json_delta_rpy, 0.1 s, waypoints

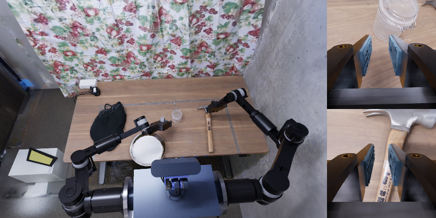R 626 -334 107, 30 15 -94, 11 -99 -12, 19. L 570 -27 92, 56 -41 -72, -32 -91 27, 23. Camera -138 44 1384, 54 -3 -84, -6 -100 -1

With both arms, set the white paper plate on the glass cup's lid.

{"right": {"position": {"x": -36.3, "y": 60.1, "z": -9.7}, "rotation": {"roll": -10.1, "pitch": -13.4, "yaw": 23.0}, "grip": 0.26}, "left": {"position": {"x": -36.2, "y": 63.8, "z": 2.6}, "rotation": {"roll": -10.1, "pitch": 27.8, "yaw": 22.2}, "grip": 0.25}}
